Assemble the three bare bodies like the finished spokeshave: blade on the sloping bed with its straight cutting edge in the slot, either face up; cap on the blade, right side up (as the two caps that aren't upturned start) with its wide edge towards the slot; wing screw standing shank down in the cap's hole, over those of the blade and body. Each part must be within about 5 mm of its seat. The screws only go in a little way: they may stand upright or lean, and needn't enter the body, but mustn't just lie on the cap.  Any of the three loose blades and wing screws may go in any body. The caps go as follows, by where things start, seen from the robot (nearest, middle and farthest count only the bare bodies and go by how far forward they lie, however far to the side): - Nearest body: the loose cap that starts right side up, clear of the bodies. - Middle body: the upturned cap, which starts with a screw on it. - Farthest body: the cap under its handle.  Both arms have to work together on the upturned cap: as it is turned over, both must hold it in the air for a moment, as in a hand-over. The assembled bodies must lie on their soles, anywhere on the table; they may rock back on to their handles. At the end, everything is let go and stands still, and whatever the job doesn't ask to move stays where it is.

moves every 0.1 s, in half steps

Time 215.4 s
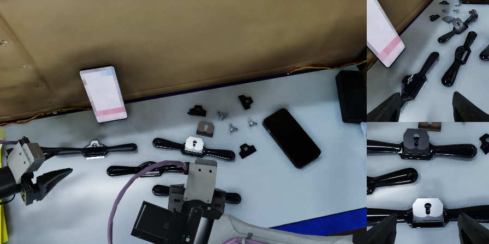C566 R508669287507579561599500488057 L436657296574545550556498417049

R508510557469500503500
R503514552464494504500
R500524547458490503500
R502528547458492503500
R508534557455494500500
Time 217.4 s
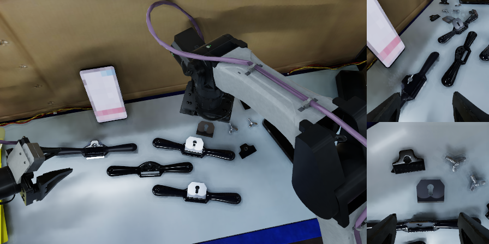C566 R514669329501600508597501478057 L436657296574545550556498417049

R503532503479498504500
R505532495481496502500
R503530486483496502500
R501530484485496503500
R499530485485496503500
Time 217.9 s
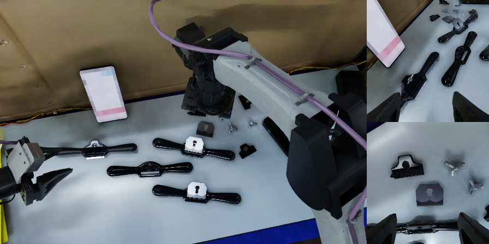C566 R515669330501600505597500477057 L436657296574545550556498417049

R499530487487496503500
R498528489487496503500
R498530489487496503500
R498530489487496503500
R498530489487496503500
R498530489487496503500
R498530491487496503500
R498530491489498504500
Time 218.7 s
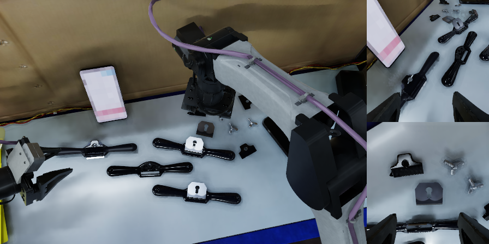C566 R515669330501600504597500477057 L436657296574545550556498417049

R498530491489498504500
R498530489489498504500
R498532489487498503500
R498530489487498503500
R498530489489498504500
R498532489489498504500
R498532489489498504500
R498530489489498504500
R498530491489498504500
R498532489489498504500
R498530489489498504500
R498530489489498504500
R498532489489498504500
R498532489489498504500
R498530489489498504500
R498530491489498504500
R498532489489498504500
R498532489489498504500
R498532489489498504500
R498530489489498504500
R498530489489498504500
R500530492489498504500
R502530492489498502500
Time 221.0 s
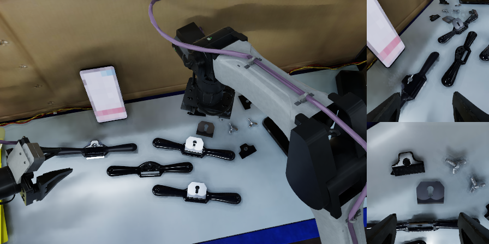C566 R514670330500600503597501478057 L436657296574545550556498417049

R502530492489498502500
R502528492491498502500
R501524494491498502500
R501524494491498502500
R502524492491498502500
R501524494491498502500
R502524492491498502500
R502524492491498502500
R501524494491498502500
R501524494491498502500
R501524494491498502500
R501524494491498502500
R501524494492498500500
